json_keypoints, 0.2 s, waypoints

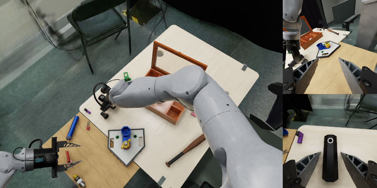R 550 -78 17, 45 21 -87, 41 -91 -1, 53. L 347 122 116, -20 -86 -47, -89 36 -27, 54. Camera 91 -19 902, 41 -23 -88, -48 -88 0
{"right": {"points": [495.8, -103.7, 121.6, 534.9, -45.3, 17.7, 564.9, -111.7, 17.3]}, "left": {"points": [371.5, 224.3, 172.9, 313.8, 134.9, 106.1, 379.9, 108.1, 126.1]}}

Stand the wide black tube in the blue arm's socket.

{"right": {"points": [495.5, -102.4, 121.3, 545.5, -68.8, 17.0, 553.7, -87.1, 17.0]}, "left": {"points": [370.5, 224.0, 172.6, 312.6, 134.8, 105.5, 380.1, 107.7, 125.8]}}
